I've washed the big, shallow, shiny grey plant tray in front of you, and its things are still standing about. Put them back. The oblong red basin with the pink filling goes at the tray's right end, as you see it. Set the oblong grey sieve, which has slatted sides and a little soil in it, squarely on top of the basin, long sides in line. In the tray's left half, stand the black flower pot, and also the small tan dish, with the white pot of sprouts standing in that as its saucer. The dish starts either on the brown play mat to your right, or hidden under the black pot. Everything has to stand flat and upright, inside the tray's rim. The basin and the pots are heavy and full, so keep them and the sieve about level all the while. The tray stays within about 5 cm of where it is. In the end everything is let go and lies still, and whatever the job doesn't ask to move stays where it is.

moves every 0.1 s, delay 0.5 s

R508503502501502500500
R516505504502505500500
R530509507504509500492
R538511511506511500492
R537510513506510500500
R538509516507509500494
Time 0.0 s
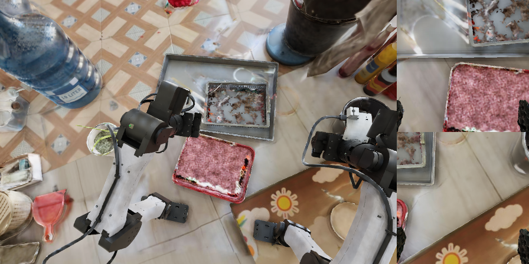C570 R580650293507588546598502482094 L473649315509589545598500480094

R539509518508509500494
R542510518509511500500
R544510518509511500493
R544509518510512499493
R545509519510513499500
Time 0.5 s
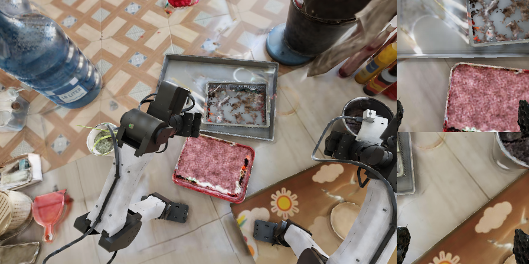C570 R593655294514587547594503467084 L473649315509589545598500480094

R545509518510513500494
R547509518510513500494
R548509517510514500500
R547510517510514499494
R547509517510514499494
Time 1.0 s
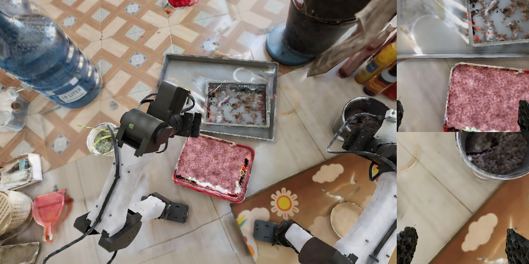C570 R609661297522584549588504453074 L473649315509589545598500480094

R548509517510514499500
R550509516510515499493
R551507515510515498494
R551503515510515497500
R540496512509512496500
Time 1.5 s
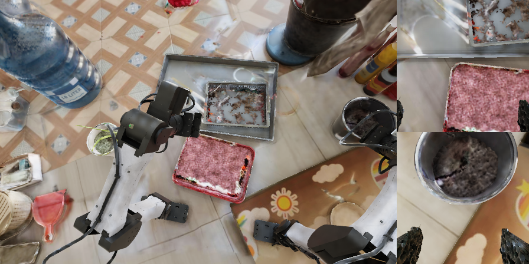C570 R626667302530581550579509439063 L473649315509589545598500480094

R538491512509511495495
R536488511508510494495
R538489510508510495500
R535491508507510495500
R531492507506509496500
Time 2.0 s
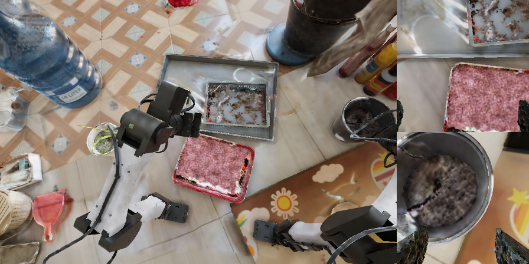C570 R641676305535579550568515428057 L473649315509589545598500480094

R526489506505507495500
R524488506505506495500
R523489505505506495500
R523489505505506496500
R523490505504506496500
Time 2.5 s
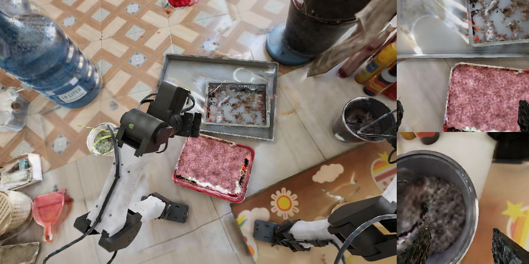C570 R649678307540577550561518423053 L473649315509589545598500480094

R523490505504506496500
R520490504504506496500
R518489503504505496500
R516488502503504496500
R515488502503503495500
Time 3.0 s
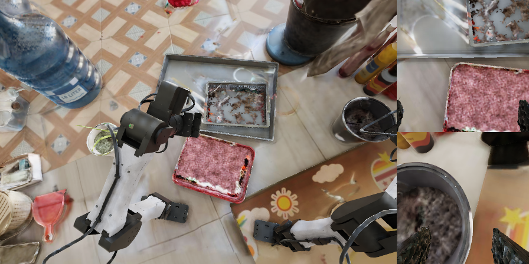C570 R653679309543576550558519421053 L473649315509589545598500480094

R514489502503503496500
R514490502503503496500
R512491502503503496500
R508493502502502497500
R503497501
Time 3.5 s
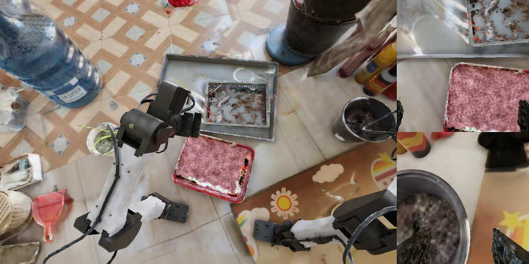C570 R655679309544575549557520420053 L473649315509589545598500480094

R501498501
hold
hold
hold
R499507502
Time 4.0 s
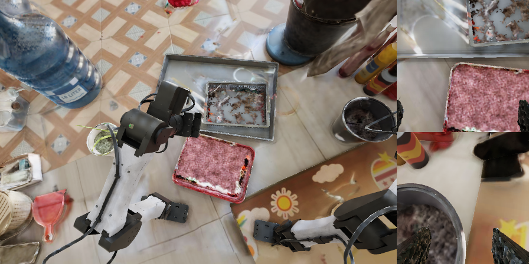C570 R658676310548572550555520419053 L473649315509589545598500480094

R499514503
R498525505
R495536506
R492544505498499503500
R491543505498499503500
R491531506
R491524506
R491522506
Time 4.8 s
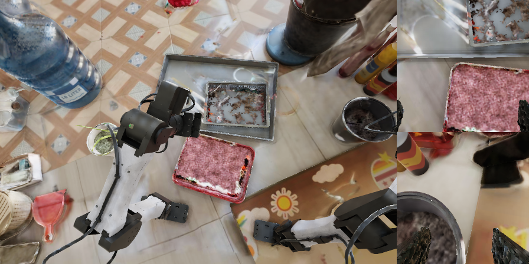C570 R660678310550570551554520419053 L473649315509589545598500480094

R491524505
R490526504
R490523502
R489521502
R489520502
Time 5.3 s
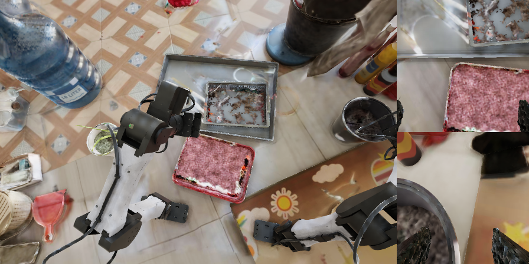C570 R660687311550571550554520418053 L473649315509589545598500480094

R489522502498499502500
R489524502498499502500
R489522501497499503500
R489518500498498503500
R489515500498498502500
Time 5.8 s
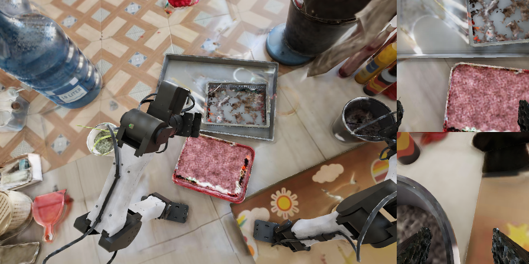C570 R660691312550570551554520418053 L473649315509589545598500480094

R489513500498498502500
R489514500498498503500
R489513500498498503500
R490511500498498502500
R493508500
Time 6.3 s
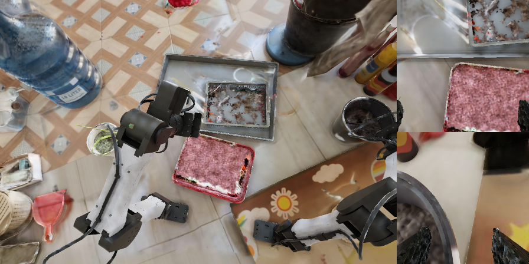C570 R660694313551570550554520418053 L473649315509589545598500480094

R496503500
hold
R500497501
R500498501
R500498501
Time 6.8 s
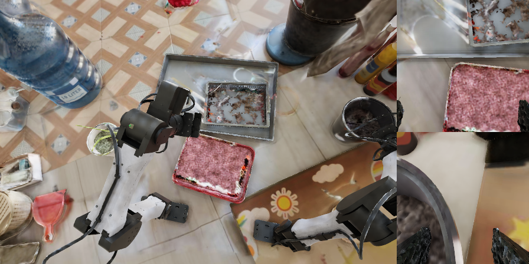C570 R657697313548572550554520418053 L473649315509589545598500480094

R500498500
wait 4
R500499500500500500460
R500498500500500500460
R501499498499501500467
R502501494498502501486
R501502495498501501488
R501502495498501501488
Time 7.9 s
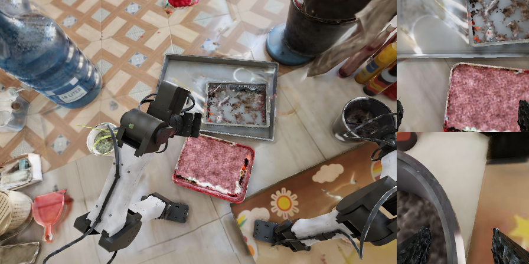C570 R656697313548572551555520419033 L473649315509589545598500480094

R501501495498501501488
R501501495
R501502495
R501502495
R501502495
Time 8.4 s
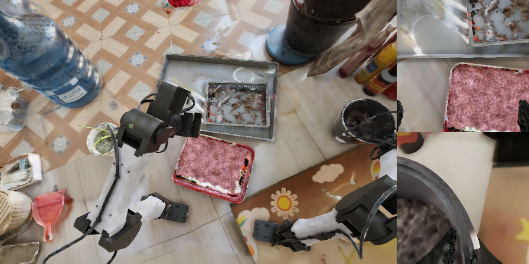C570 R656697315548571551556520420012 L473649315509589545598500480094

R501501495
R501501495
R501501495
R501501496
R501501496
R501501496
R501501497
R501501498
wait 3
R503486503504501498490 L498501502
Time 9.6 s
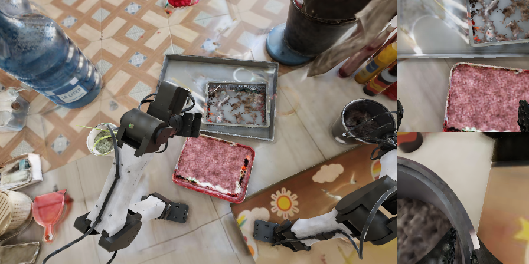C570 R656697314548571551556520420012 L473649315509589545598500480094

R506471507507501496490 L497501504
R507461510509501495490 L496501505500499499500
R508447513512500493490 L494502509501498499500
R508433518515499490490 L493504512
R509422523518498488490 L493504514501499499500
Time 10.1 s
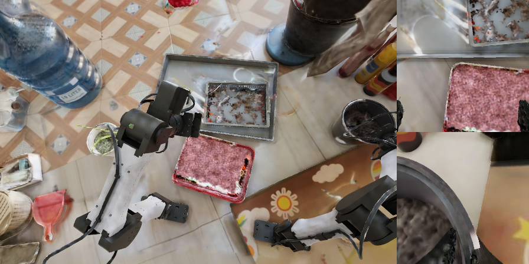C570 R656697314548572551556520419012 L473649315509589545598500480094

R509423525519498487490 L496502510501500499492
R510424526520498486490 L500501507501501499492
R512425527521498485490 L502501504500501499495
R512425528522498484490 L502502503
R512425529522498484490 L501502503
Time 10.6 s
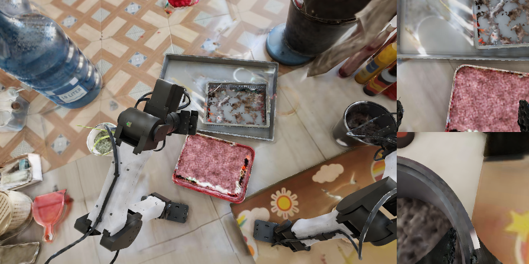C570 R656696311546576547554518418012 L469650317508589545599500484094

R512425529522498484490 L501502503
R512426528522498484490 L501502503
R512427528522497484490 L501501502
R513430529522497485490
R513431528520497486490 L493502509501499499500
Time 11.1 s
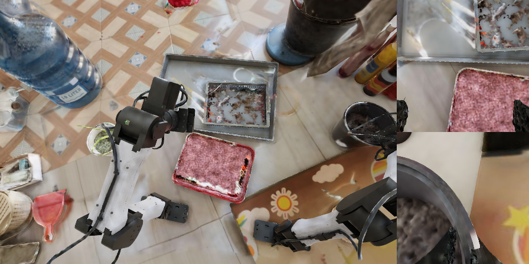C570 R656696311545577545553518417012 L469650319508588546599499484086

R511438524516497488490 L486504517502497498500
R508455516510498492490 L480507526502495497495
R504472509504499496490 L481507530502496497495
R498486506500499499490 L482506532503497496493
R494493505498499500490 L483506532504497496495
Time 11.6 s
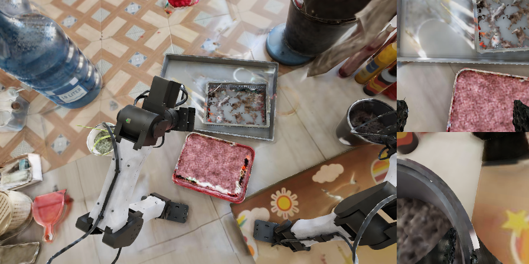C570 R657686312549572549553520418012 L469651320509589546599498484086

R489495507498498499490 L482505532504497496492
R486494510499497497490 L483505532504497496495
R480494515501494496490 L483505533504497496493
R475496519502491495490 L482504533504497496495
R469498521503490495490 L484502531505497496492
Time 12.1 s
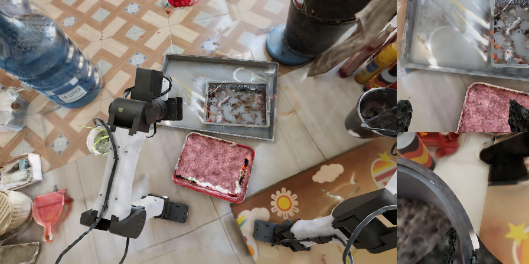C570 R655676312548572550553522418012 L458655331507588547600495494077

R464505522502489496490 L486499529505498496494
R464512522501489497490 L489495526506498496500
R464515522501489497490 L490493525506498497495
R464515521502490497490 L489491526506498497495
R464514521502490497490 L488490527506498497500
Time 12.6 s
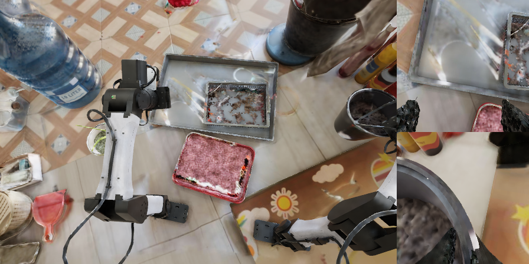C570 R645673314543575551558520421012 L449660342507587548600491502065

R478510518503494497490 L492489520506498498500
R479509520504494496490 L494490518505498498500
R476510520504494497490 L494490518505499498500
R469512521504493497490 L490491522505498497500
R478511521504494497490 L492492518505498498500
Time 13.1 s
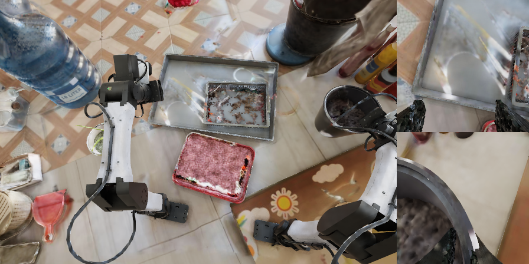C570 R626673319534576555568520430012 L443663351508586550599487506058

R475511523505494497490 L495491515505498498493
R474510523505494497490 L497489514505499498493
R469511524505493497490 L495490516505498498500
R477510523505495497490 L495491514504498498500
R475510524505495498490 L497491512504499498500
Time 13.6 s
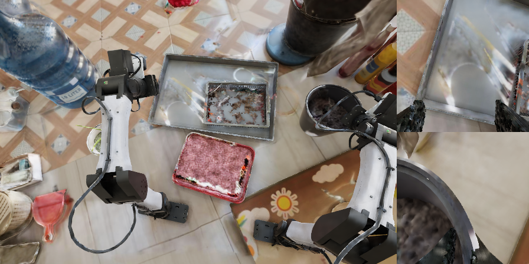C570 R613673323529576558575520437012 L439665356508585551598485510058

R474510524505495498490 L498489511504499498500
R469510525505494497490 L498488511504499498500
R477510522505495497490 L499488510504499499500
R474511522505495498490 L500489508504499499500
R472511523505495498490 L501489506504499499500
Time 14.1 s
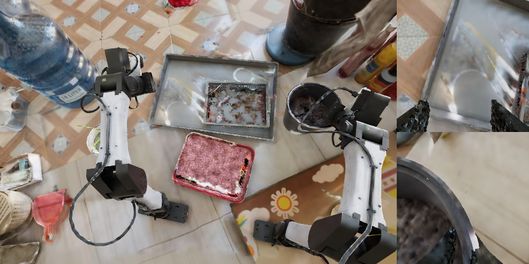C570 R599673328522576560580521444012 L437666359508585552598484511052

R467511525505494498490 L501489506504499499500
R475511523505495498490 L501489505503499499500
R472511525506495498490 L501490505503499499500
R471511526506495498490 L501491504503499499500
R467511529506495498490 L501495503
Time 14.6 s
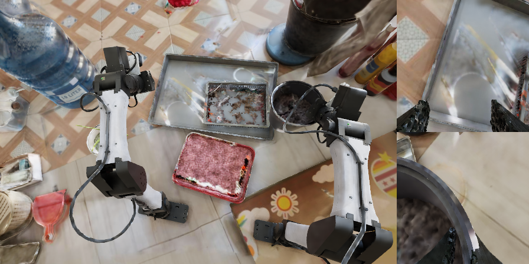C570 R587673332517576562585521451012 L436665360508584553598484511052

R474511528506496498490 L501498501
R472511530506495499490 L501498501
R471511533506495499490 L501498501
R466511537506495499490
R472511537506496498490
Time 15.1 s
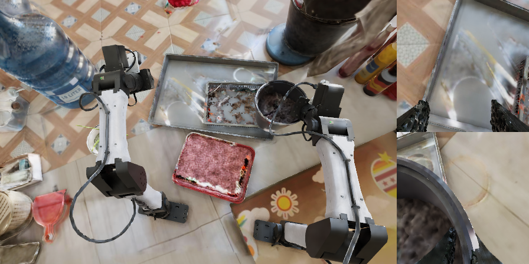C570 R572673335511576564589521459012 L436663362508583555598483511052

R468512539506495499490
R467512540506495499490
R463511542506495499490
R470511539506496499490
R467512537506496499490
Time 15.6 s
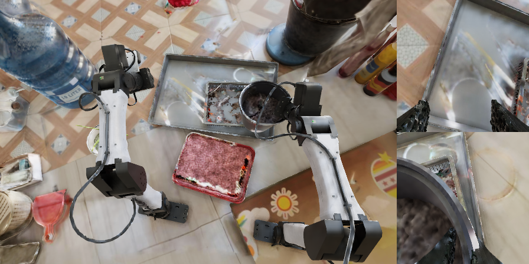C570 R558673337504576564592522468012 L436663362508582556598483512052

R465513537506496499490
R460514540506495499490
R465514537506496499490
R464514536506495500490
R463513537506495500490
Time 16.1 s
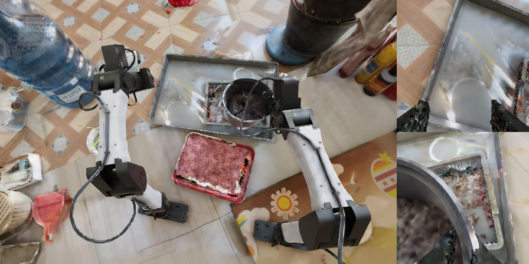C570 R545673342497576565595523477012 L436663362508582556598483512052

R458513540506495500490
R462513537506496500490
R460514535506495500490
R458516534505495500490
R455517537505495500490
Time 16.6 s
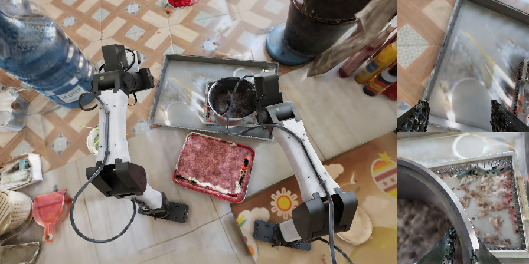C570 R531673347492576564596523485012 L436663362508582556598483512052

R460517535506496500490
R459518534506495500490
R457517534506495500490
R453516537506494500490
R462516533506496501490
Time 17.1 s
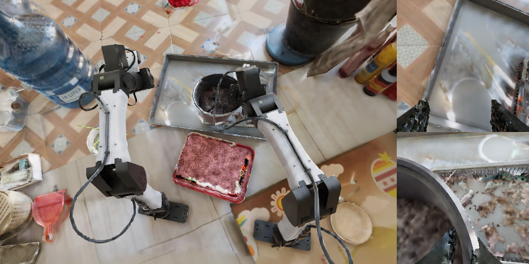C570 R517672353486576564597524494012 L436663362508582556598483512052

R461519531506494501490
R461521531505492501490
R458528532505493501490
R458532530506494500490
R464532524505495500490
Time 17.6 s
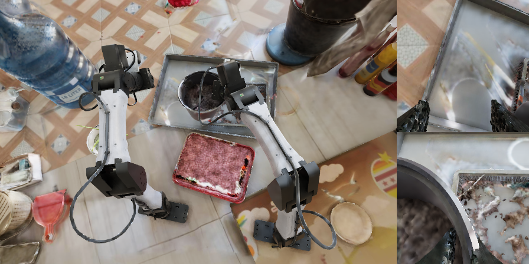C570 R502672358480575563597525502012 L436663362508582556598483512052

R470534522505497500490
R477531523506498501490
R482529524507499501490
R484529526508500501490
R483531526508500502490
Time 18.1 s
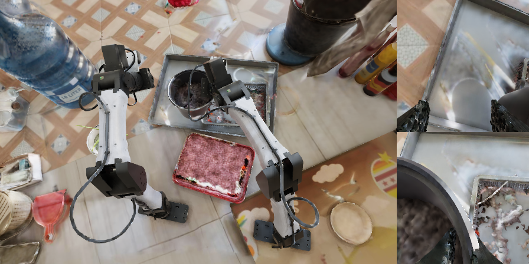C570 R492676361476576561597525507012 L436663362508582556598483512052

R483534526508500501490
R483537525507500501490
R483540524506500501490
R483542523506500501490
R485540523506500501490
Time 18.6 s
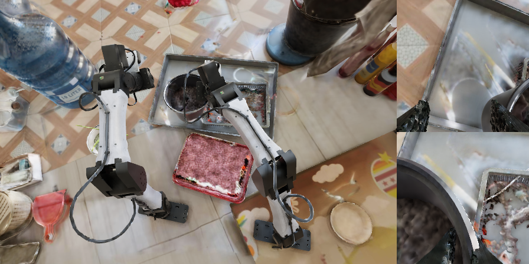C570 R490679361476576560597524508012 L436663362508582556598483512052

R485536522506500501490
R486532523507501501490
R486530523507501501490
R486529523507500501490
R486530522507501501490
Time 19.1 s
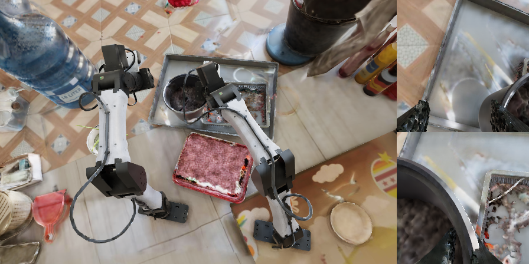C570 R489681361475576560597524509012 L436663362508582556598483512052

R488527521507501501490
R490518519507501501490
R492501517508500503490
R493482518510500505490
R494477516510500505490
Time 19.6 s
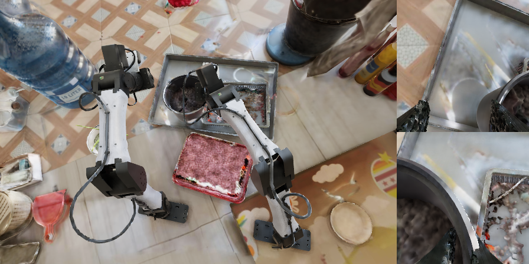C570 R488685362475576560597524509012 L436663362508582556598483512052

R495481512508500504490
R497484509506500503490
R498486507505500503490
R499488505504500502490
R499489504503500502490
